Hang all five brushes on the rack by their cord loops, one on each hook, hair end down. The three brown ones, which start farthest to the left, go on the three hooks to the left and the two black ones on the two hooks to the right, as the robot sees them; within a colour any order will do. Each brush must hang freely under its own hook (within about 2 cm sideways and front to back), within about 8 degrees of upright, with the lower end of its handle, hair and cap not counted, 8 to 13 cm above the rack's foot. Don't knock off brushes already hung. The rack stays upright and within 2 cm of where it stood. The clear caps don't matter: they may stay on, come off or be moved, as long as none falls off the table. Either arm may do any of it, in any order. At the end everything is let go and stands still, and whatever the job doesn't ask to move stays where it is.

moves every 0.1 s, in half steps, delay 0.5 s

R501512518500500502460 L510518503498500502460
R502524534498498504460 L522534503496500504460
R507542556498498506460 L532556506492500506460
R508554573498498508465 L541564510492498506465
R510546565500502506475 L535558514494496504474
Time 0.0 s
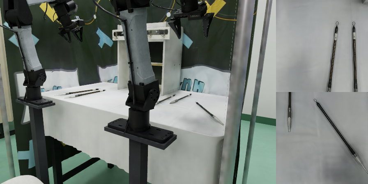C512 R552487436526589536582500442098 L412487537527588538582500442098

R510542567502502504493 L535558516496496504491
R510542569502504504500 L537558516498494504500
R508548577502502504500 L543566515496496504500
R509540559 L533550514498496504500
R509540559502502504500 L531550516498494504500
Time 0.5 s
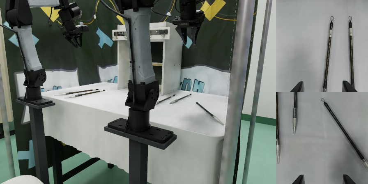C512 R552494444521591535583502444028 L417496537526591532580499440029

R506540562 L535552514500494504500
R504550574502502504500 L541568510496496506500
R503540558 L531554510496496504500
R505542558500502504500 L529554512498494504500
R504542560502502504500 L533556512500494504500
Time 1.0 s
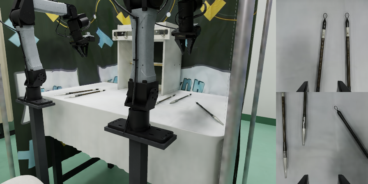C512 R553503456516593534583505445025 L424508538523593527580498440025

R502550574 L540570506496496506500
R502536560 L530556506496496506500
R504534564504502502500 L528552508498496504500
R506532568506502502500 L528550508500496504500
R503542580506500502500 L534562506498496504500
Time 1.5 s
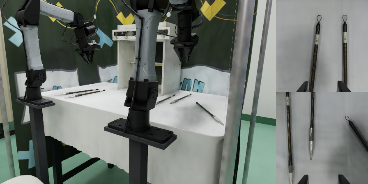C512 R553511467513593533583508445025 L431519539520595525580498441025

R500534562 L524552503496496506500
R500534562504500502500 L522550503498496506500
R502532568506502502500 L524546503498496504500
R502536576506500502500 L526552502498496506500
R496548576506500504500 L524558499496496506500
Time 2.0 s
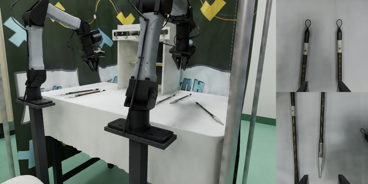C512 R553522478510594532583510445025 L438530540518596522580498441025

R494546570506500504500 L520554499498496506500
R496536562506500504500 L516544499498496506500
R497526556506500502500 L512534501500496506500
R495520550506500502500 L508528500
R494518542506500502500 L506524500
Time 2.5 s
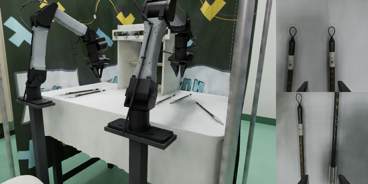C512 R554531489508595531583511445025 L443540540516597519581498441025

R492516536506500502500 L504520500498498504500
R492512530 L500520498
R494510528 L496516496
R494510530 L496510496
R494512530504498504500 L496508496
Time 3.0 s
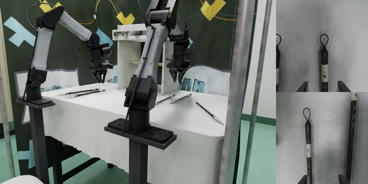C512 R554539498507595532583513445025 L447547540514597518581499442025

R492514528 L496508496
R490514525 L496508496
R491508519 L496508496
R491504518 L496506496
R491500516 L496502496
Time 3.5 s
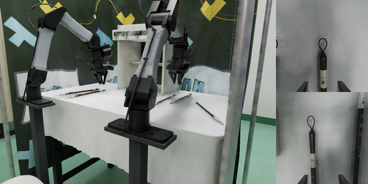C512 R554541501507594533582513445025 L448549541514597518581499442025

R491502514 L496500498
R491502514 L496500498
R491502514
R493502512
R496502508
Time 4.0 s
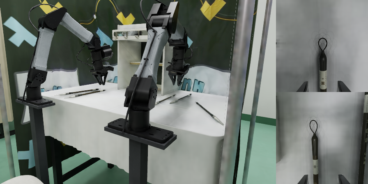C512 R554543503506594533582514445025 L448550541513598517582499442025

hold
hold
hold
hold
R494518494504500506500
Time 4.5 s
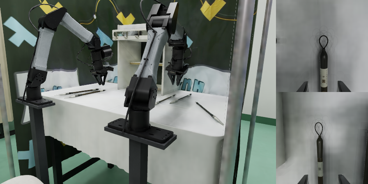C512 R553543504505594534583515446025 L447550540512598517582500442025

R489536487509500515500
R483552479513500523500
R481548477517500525500
R496510492519502515500
R500494508518502505500
R499486518516500499500
R495492512512500499500
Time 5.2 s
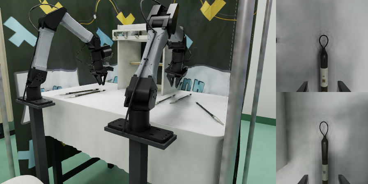C512 R550548504500594535582520447025 L447550540512598517582500442025

R490502503508500498500
R488506501
R488506499
R490506501
R492506498
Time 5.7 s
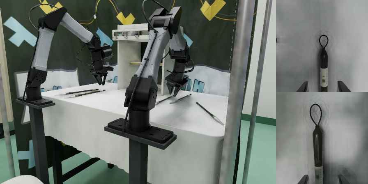C512 R549557502492592539579529447025 L447550540512598517582500442025

R490512493
R488518491
R489518489
R489518485
R489518483494500504500
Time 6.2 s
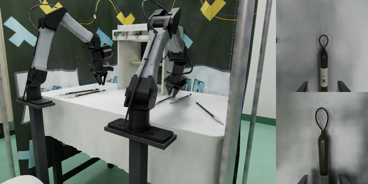C512 R548559504493590542580531448025 L447550540512598517582500442025

R489518481494500504500
R489518481492500504500
R489518481492498504500
R489518481492498504500
R489518481492498504500
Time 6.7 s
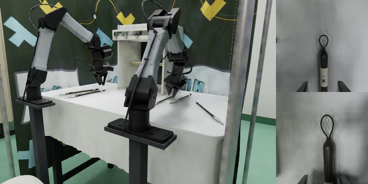C512 R548559506494589545580531448025 L447550540512598517582500442025

R489518481492500504500
R489518481492500504500
R489518481492500504500
R489518481492498504500
R489518481492498504500
R489518481492498504500
R489516481492500504476
R489516481492500504476
R491492485494500504492
R493474486494500502495
R487444483498500500495
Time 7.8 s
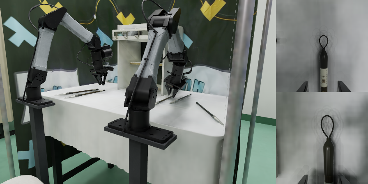C512 R548559506494589545580531448025 L447550540512598517582500442025

R483412481502500496495
R474376470513502487495
R470346468527504476495
R466328466542508466495
R488358493540508470495
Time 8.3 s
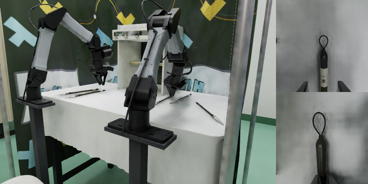C512 R548559505494589545580531448006 L447550540512598517582500442025

R490364499546510469495
R488370505550510467495
R469364490552512463495
R461338508560510461495
R486356527554510469495
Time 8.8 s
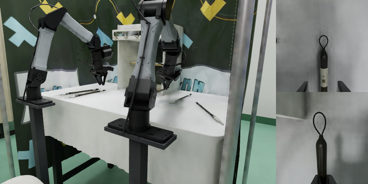C512 R537544493497589546582529450006 L447550540512598517582500442025

R490362529554512469495
R484374531554512469495
R466368528558510465495
R456350537566508464495
R461340542572512464495
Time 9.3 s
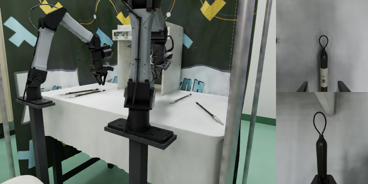C512 R526528489510577563586525456006 L447550540512598517582500442025

R469346544572514466495
R471350542572514466495
R475354543574514466495
R475358543574514468495
R479370547572514470495
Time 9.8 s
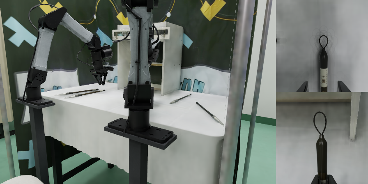C512 R514516492520559578591519463006 L447550540512598517582500442025

R479382547570514472495
R483390543568512474495
R486392537568512476495
R490394529567510478495
R493398522565510480495
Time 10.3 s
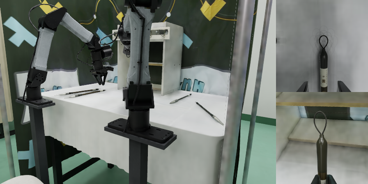C512 R504504498526532591594511469006 L447550540512598517582500442025

R499406516561508482495
R503410512559508485495
R511416513553508489495
R517416513546506495495
R521414513542506498495
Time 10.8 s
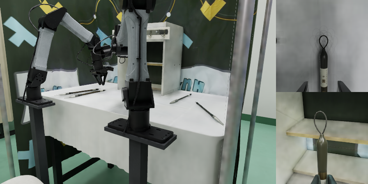C512 R496500510529501596596500471006 L447550540512598517582500442025

R519420511536504500495
R520424505532504500495
R520432505528504502495
R520434507526504502495
R519438511524504503495
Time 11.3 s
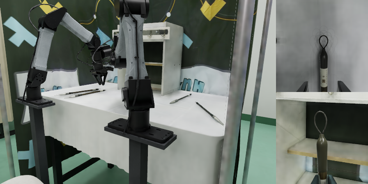C512 R494499514529483594595495469006 L447550540512598517582500442025

R521442513522504503495
R520442507522502503495
R516442503522502503495
R514442501522502503495
R512442499522502503495
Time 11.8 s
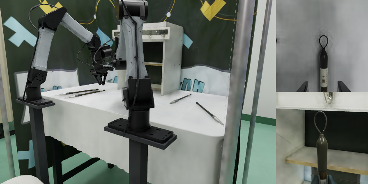C512 R495498517530478593595495469006 L447550540512598517582500442025

R512442499522502503495
R512440499522502503495
R512446497520502503495
R508464496512502501495
R504482496506502500495
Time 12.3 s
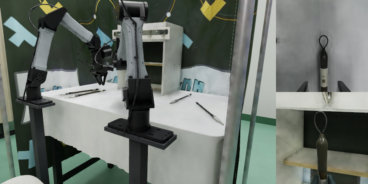C512 R496498518530477593595495468006 L447550540512598517582500442025

R500492498
R500494498
hold
hold
hold
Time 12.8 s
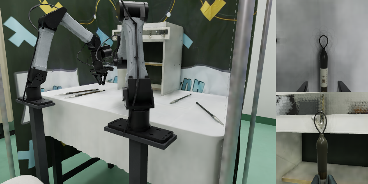C512 R498492519531469590595500467006 L447550540512598517582500442025

R498498506
R493498512
R493502518
R493514520
R491526521492500500495
R495532522490500499495
R501532520490500499495
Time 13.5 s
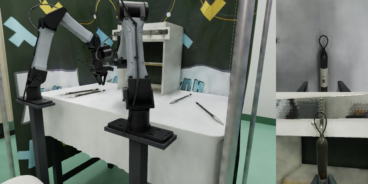C512 R498490519531468589594500467006 L447550540512598517582500442025

R501530516490500499495
R501532514490500499495
R497532512490500499495
R497530512490500499495
R497532512490500499495
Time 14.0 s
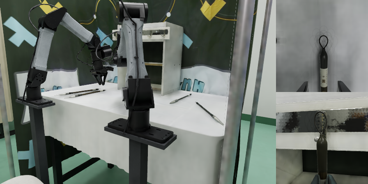C512 R498487521532465588594501467006 L447550540512598517582500442025

R497530512492500500495
R499528510492500500495
R500518506
R500506502
hold
hold
